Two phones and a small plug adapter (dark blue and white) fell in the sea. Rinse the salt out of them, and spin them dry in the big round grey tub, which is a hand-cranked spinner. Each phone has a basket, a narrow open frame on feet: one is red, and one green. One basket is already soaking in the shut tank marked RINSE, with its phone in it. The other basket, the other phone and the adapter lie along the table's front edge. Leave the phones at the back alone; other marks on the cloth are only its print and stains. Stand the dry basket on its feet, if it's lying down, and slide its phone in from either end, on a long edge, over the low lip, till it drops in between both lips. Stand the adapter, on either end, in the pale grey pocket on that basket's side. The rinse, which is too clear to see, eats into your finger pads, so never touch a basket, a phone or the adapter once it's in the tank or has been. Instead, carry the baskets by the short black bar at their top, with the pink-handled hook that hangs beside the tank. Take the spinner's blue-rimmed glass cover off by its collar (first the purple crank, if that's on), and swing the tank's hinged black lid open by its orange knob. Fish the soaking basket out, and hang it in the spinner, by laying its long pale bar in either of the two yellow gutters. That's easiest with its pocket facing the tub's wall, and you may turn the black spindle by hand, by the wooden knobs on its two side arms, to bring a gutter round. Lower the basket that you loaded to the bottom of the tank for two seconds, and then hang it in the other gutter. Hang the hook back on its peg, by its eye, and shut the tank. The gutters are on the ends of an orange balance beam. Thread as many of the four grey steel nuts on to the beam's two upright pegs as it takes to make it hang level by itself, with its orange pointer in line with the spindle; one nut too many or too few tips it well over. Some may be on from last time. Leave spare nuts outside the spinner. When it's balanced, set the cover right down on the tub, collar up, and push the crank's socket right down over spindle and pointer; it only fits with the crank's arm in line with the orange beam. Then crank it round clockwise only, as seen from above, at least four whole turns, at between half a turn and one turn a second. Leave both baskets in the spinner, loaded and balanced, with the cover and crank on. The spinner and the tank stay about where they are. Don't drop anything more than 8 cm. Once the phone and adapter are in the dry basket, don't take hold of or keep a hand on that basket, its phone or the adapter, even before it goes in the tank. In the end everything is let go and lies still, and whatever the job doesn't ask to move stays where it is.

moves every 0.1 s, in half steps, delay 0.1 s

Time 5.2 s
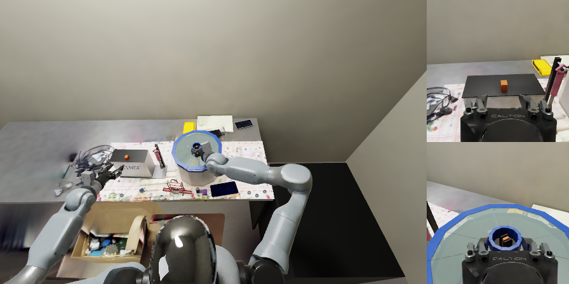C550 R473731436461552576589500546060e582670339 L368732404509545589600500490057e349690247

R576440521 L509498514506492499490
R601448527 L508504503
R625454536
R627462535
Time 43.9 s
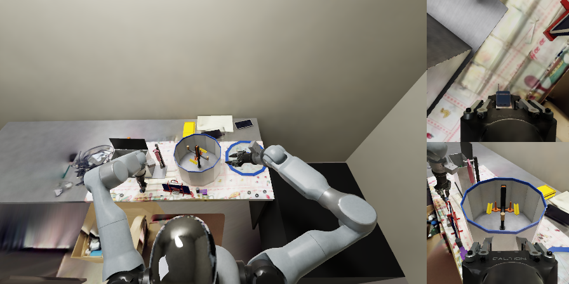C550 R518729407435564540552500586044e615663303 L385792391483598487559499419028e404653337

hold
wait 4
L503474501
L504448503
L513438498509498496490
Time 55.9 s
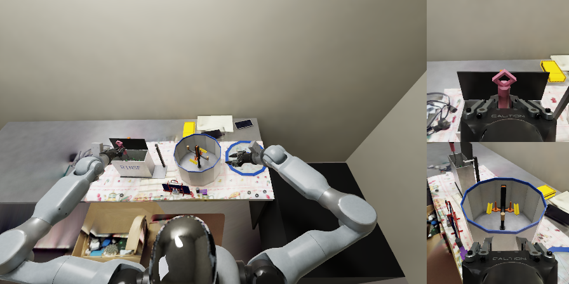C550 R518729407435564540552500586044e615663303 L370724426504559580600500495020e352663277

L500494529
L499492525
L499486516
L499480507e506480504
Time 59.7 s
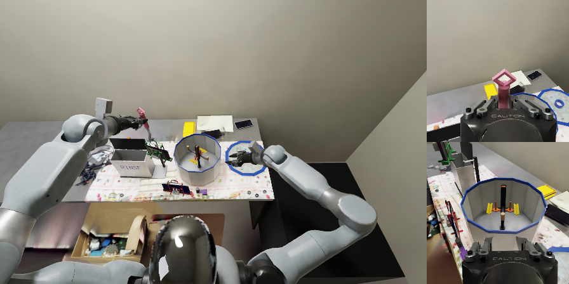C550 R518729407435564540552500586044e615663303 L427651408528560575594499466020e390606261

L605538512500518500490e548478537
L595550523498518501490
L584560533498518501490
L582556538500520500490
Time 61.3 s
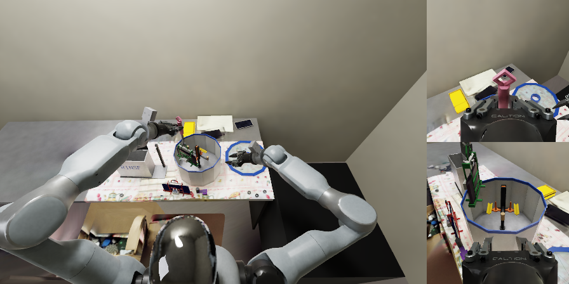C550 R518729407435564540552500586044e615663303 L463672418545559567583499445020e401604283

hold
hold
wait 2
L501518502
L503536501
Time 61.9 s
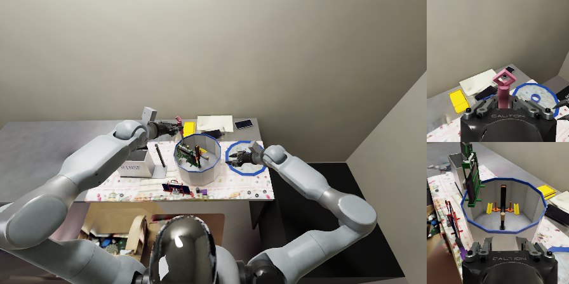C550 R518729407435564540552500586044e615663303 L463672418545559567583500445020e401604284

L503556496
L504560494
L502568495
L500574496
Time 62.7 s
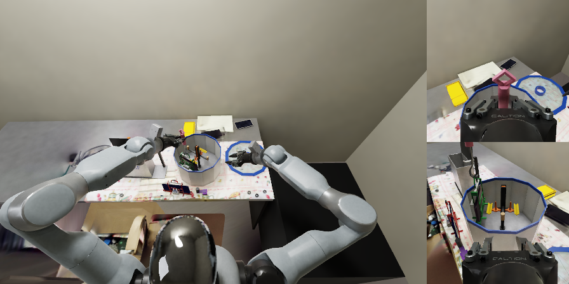C550 R518729407435564540552500586044e615663303 L463697419544559568584500445020e399609294

L513576505
L512576507
L512560507
L514544511
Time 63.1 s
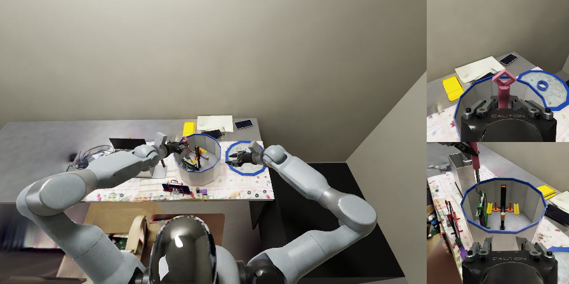C550 R518729407435564540552500586044e615663303 L464711421545559567584499445020e399614303

L516520519
L518510520
L518506518
L513512514e500514520
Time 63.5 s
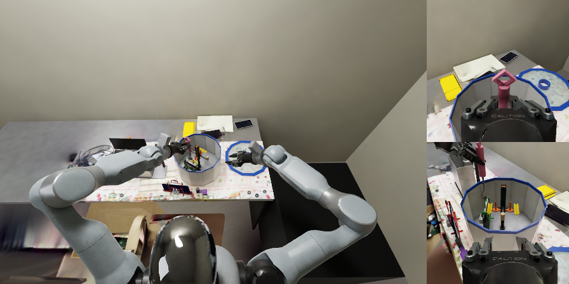C550 R518729407435564540552500586044e615663303 L467716424545559567583499445020e401617308

L509518509e497516517
L507520506
L504522503
L504522498
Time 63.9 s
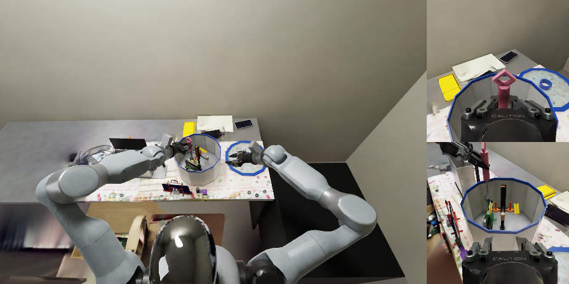C550 R518729407435564540552500586044e615663303 L468719427545559567584499445020e401619311

L504514498
L503508496
L503506496
L503506496
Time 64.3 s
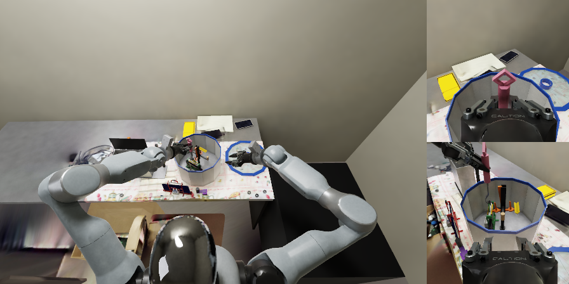C550 R518729407435564540552500586044e615663303 L468721427545559567584499445020e401620313

L503506496
L503506496
L503504496
L501504497
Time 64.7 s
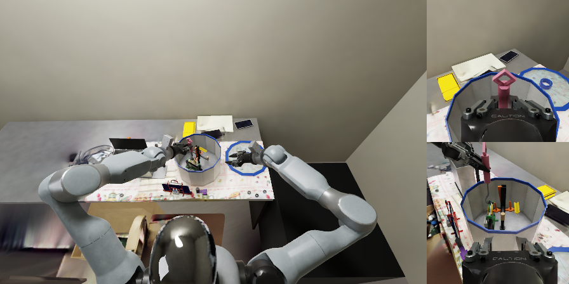C550 R518729407435564540552500586044e615663303 L469721427545559567583499445020e401620313

L501504497
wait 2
L496508491
L490516483
L483514477
L481506474
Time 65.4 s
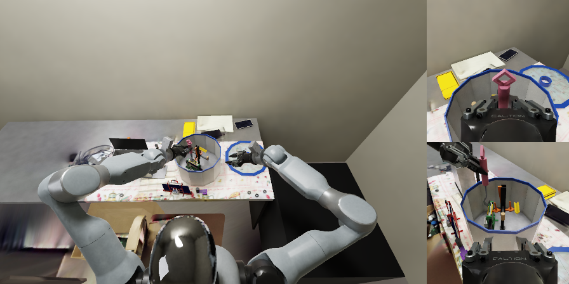C550 R518729407435564540552500586044e615663303 L468723425545559567583500444020e400620312

L484480481
L489462485
L493428490
L494410492502498499490
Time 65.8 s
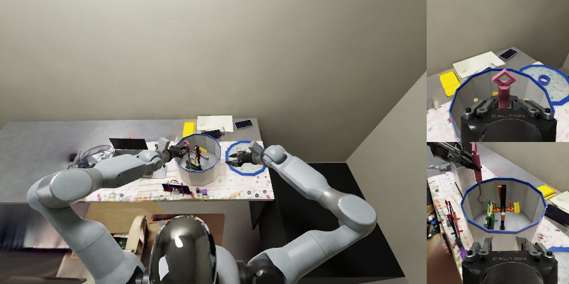C550 R518729407435564540552500586044e615663303 L465718421545560567583500445020e398617306

L479408470502486499490
L464424442502476499490e466470405
L449456407500474500490e450482391
L441480389499474498490
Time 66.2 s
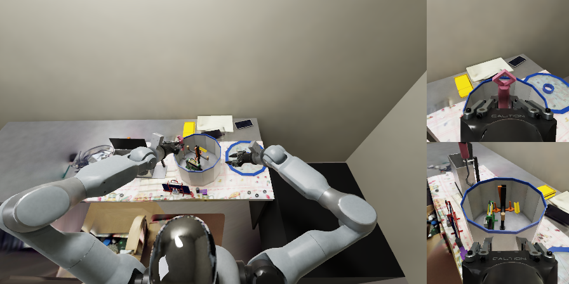C550 R518729407435564540552500586044e615663303 L458701413535558573590501456020e394611290

L437502381497476499490
L435512382497478499490
L448544405497482499490e448528432
L462572425499482498490e454532478
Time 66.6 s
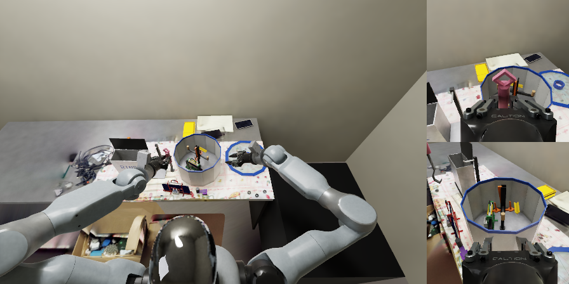C550 R518729407435564540552500586044e615663303 L444700392522558578596501473020e385610269

L482604453496486497490
L498622477496490500490
L498600490496492502490
L503568492498496501490
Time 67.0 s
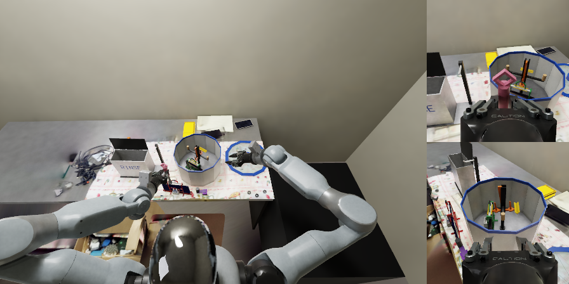C550 R518729407435564540552500586044e615663303 L440720385514559580599500483020e381615276

L504528498e496514533
L503510496e493510508
L503498501
hold
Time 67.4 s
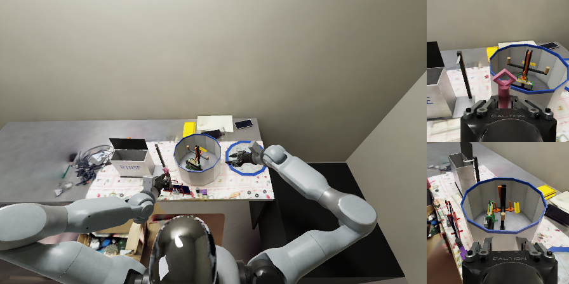C550 R518729407435564540552500586044e615663303 L440726384513559580599500484020e382616285

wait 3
L507502519
L512506539
L510500544
L505494539
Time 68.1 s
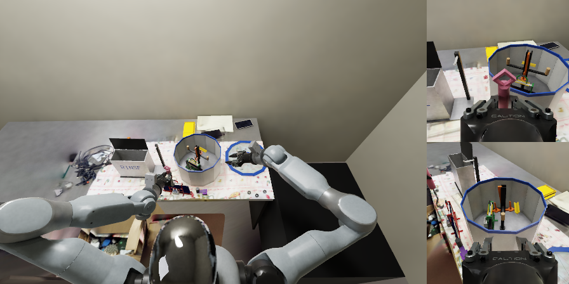C550 R518729407435564540552500586044e615663303 L442727388513559580599500484020e383617288

L502484523
L501476511
L503480505
L502490504
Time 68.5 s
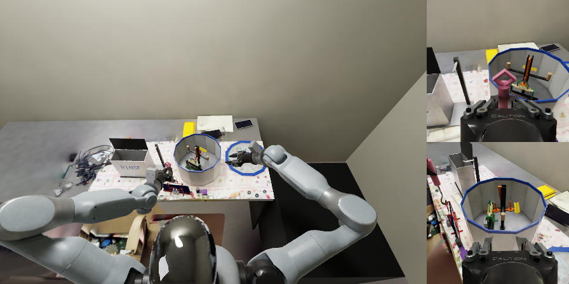C550 R518729407435564540552500586044e615663303 L442725392513559580599500484020e384617289

L501496502
L501496502
L501496502
L501496502
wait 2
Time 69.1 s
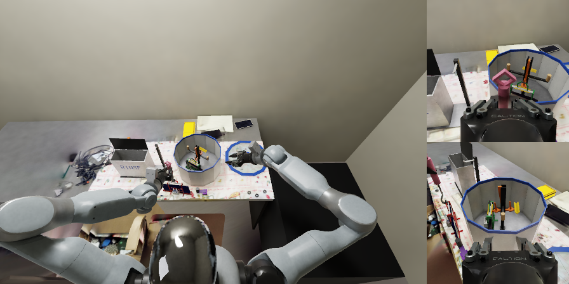C550 R518729407435564540552500586044e615663303 L442724392513559580599500484020e384617289

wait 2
L500488500
L500478500
L501464502
L501454502
L492434506e472504447
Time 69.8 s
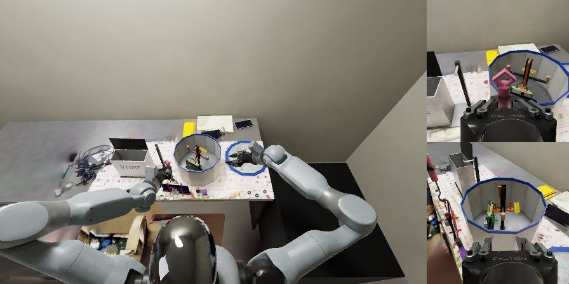C550 R518729407435564540552500586044e615663303 L442720392513560579599500484020e383616284

L481422507e465510435
L460408514504496498490
L447404514
L439402516
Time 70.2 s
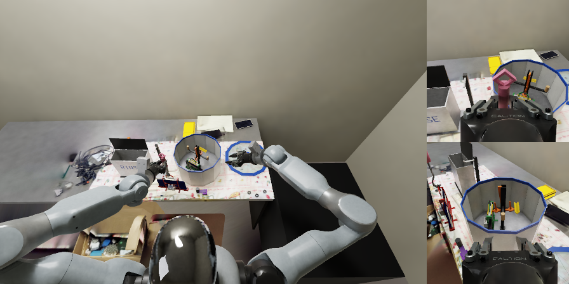C550 R518729407435564540552500586044e615663303 L437705392513560579599500484020e377617271

L437404517504494498490e467528440
L437404517504494498490e471528452
L439402516
L433402523504496500490
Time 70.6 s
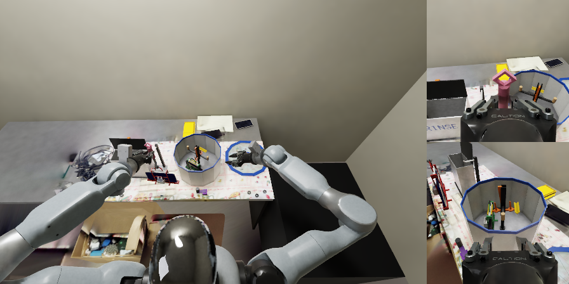C550 R518729407435564540552500586044e615663303 L426689393511560579599500486020e372621259

L427410528503494501490
L420420538502494499490
L415426545504494498490
L409446554502494499490e520478515
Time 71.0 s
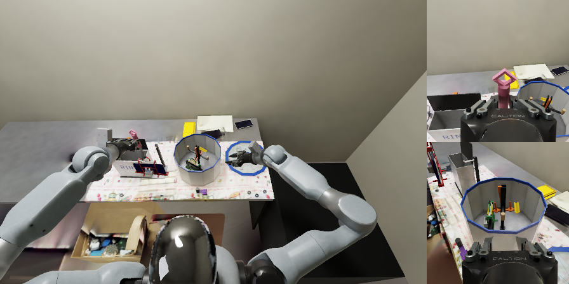C550 R518729407435564540552500586044e615663303 L411671399510560579599500488020e372622255

L407460562502494499490e530468526
L404478568501492502490
L407488571503492501490
L411496573503494501490e520484557
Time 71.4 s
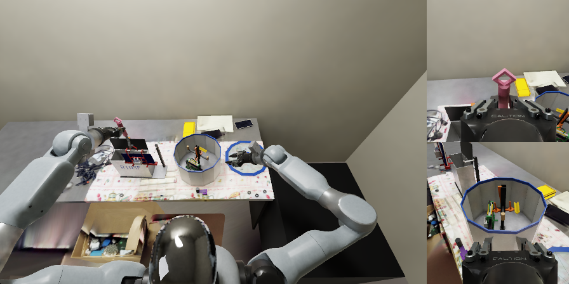C550 R518729407435564540552500586044e615663303 L396665409508560580600499490020e374619260

L415494573e529480561
L415496569502494504490
L420498565501494502490
L441496552
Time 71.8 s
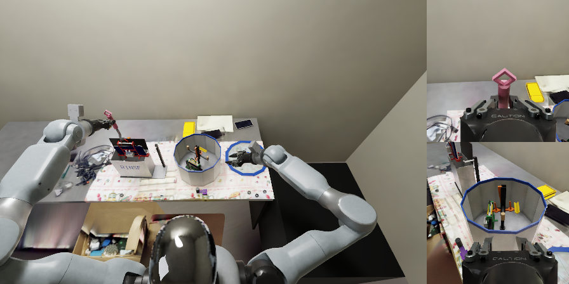C550 R518729407435564540552500586044e615663303 L378667425506560580600499493020e378617273

L454496539503496501490e526488541
L479504521e529482524
L491518509
L497518504
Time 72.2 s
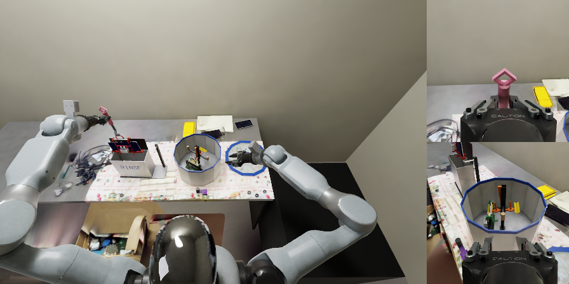C550 R518729407435564540552500586044e615663303 L371668431505559580600499495020e381616281

L501508502
hold
L498496501
L498496501
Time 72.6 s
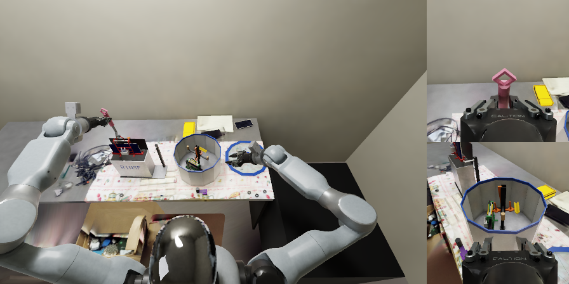C550 R518729407435564540552500586044e615663303 L371670431505560580600499495020e381616281

hold
hold
hold
hold
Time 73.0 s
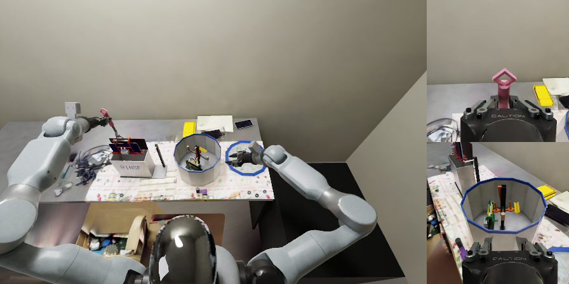C550 R518729407435564540552500586044e614663303 L371670431505559580600499495020e381616281

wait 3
R490504511497508499495 L501514497
R479508521496516497495 L501526493
R457518531492522493488 L501540493
R448524540489530492490 L501542497e507496506
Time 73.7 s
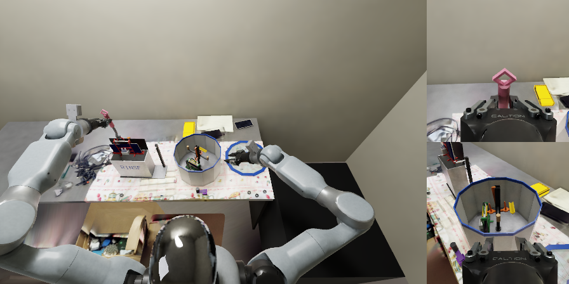C550 R515730411439566544560501580039e612662307 L370673431504559581600500495020e380617281

R432528552489538490481e429460584 L502554499e505498511
R426534559485546487485e404452601 L502566499
R429532560487544486481 L501578497
R435528559490540487488 L501586497
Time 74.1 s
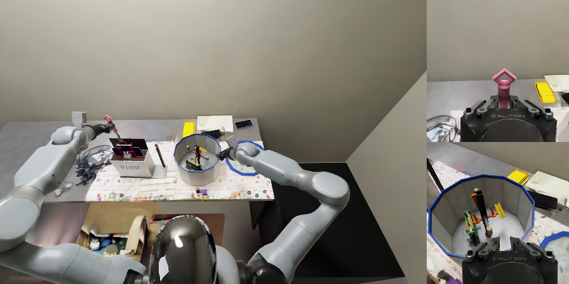C550 R504736421457574552579503561021e600656322 L371681431504559581600500495020e380617282

R449526551491534491490e394474570 L501588497
R453522542494526492495e403476553 L503586496
R484534532497518493492 L501586497
R489550519499508498500 L503586496
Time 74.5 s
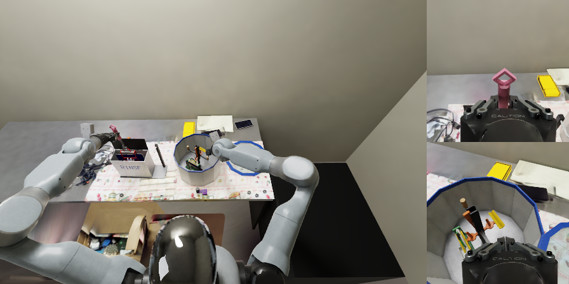C550 R492742432477580555592500539002e578652337 L370699431504559581600500495020e376622285

R501550502 L501584497e475534518
R498536487e487500506 L501582497e475536518
R490514469e493486499 L504564500
R480504452 L506548499
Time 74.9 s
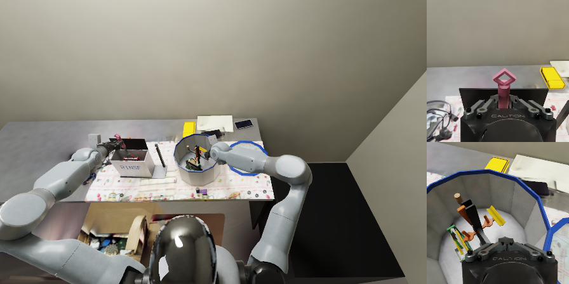C550 R491750432479581555594500535000e574654340 L370716431504559581600500495020e373628289

R466500447 L504532500
R460500448 L502528499
R448498456 L503516501
R443498463 L503508501
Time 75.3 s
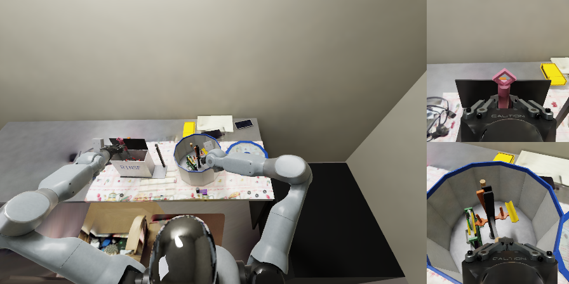C550 R485750422479581555594500535000e573652340 L370721431504559581600500495020e372630292

R437500475 L501508497
R437502483 L501508497
R436502495 L501508497
R439500507 L501508497
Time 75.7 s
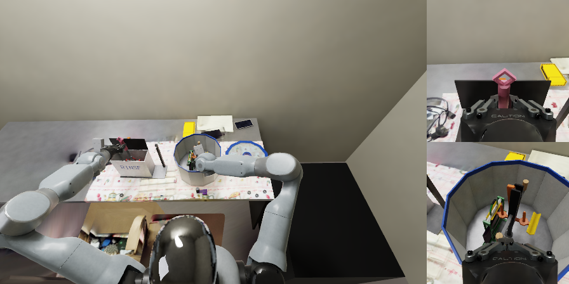C550 R473750417479581555593500536000e565652343 L370721431504559581600500495020e372630292

R441498519 L501508497
R442498527e457534522 L501506497
R452500534e464542522 L501504497
R459502539
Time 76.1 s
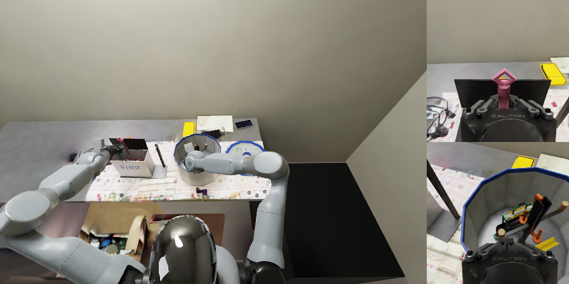C550 R462750421479581555593499536000e556655347 L370722431504559581600500495020e372630292

R471500541
R476498538
R485498534e480526509
R488498530e486528509
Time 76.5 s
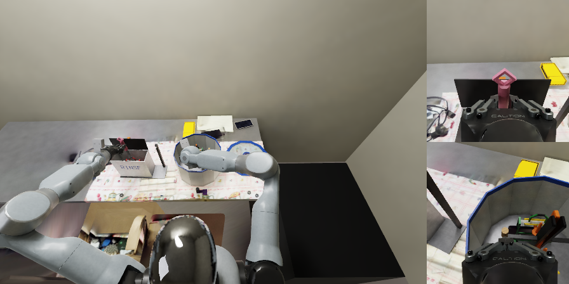C550 R456750428479581555593500536000e549659349 L370722431504559581600499495020e372630292

R492502526
R492500521
R495500518
R497500517
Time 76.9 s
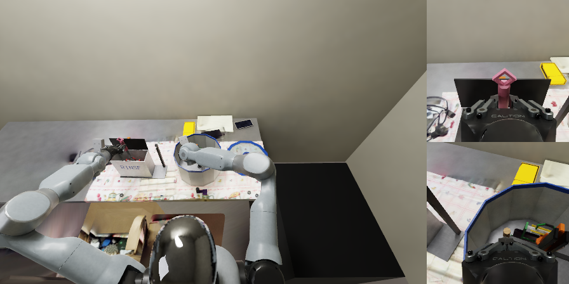C550 R455750433479581555593500536000e547662350 L370722431504559581600499495020e372630292

R499482503
R502464490
R512442479501498502500
R525436473503494501500
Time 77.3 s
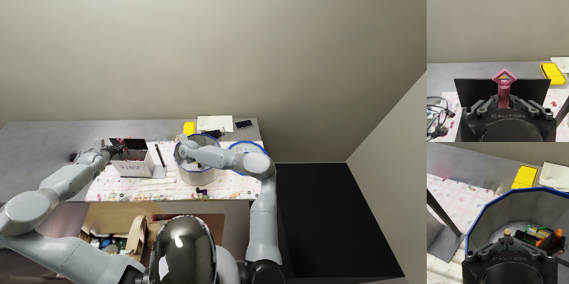C550 R455746433479581555593500536000e549660349 L370722431504559581600499495020e372630292

R553452468505484502500
R573470463507476506500
R607486456507470506500
R618486446508464507500
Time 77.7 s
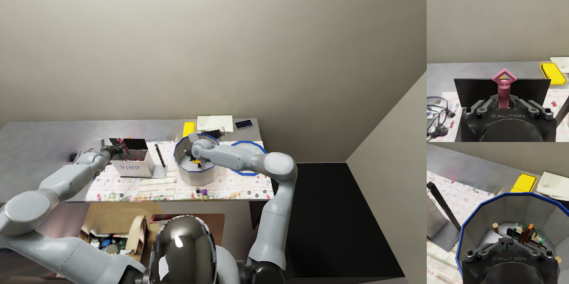C550 R467736427469577555588501548000e568655342 L370722431504559581600499495020e372630292

R628486444509464509500
R628484444509462509500e633492393
R625486445508464507500e609490389
R626482453510466506500
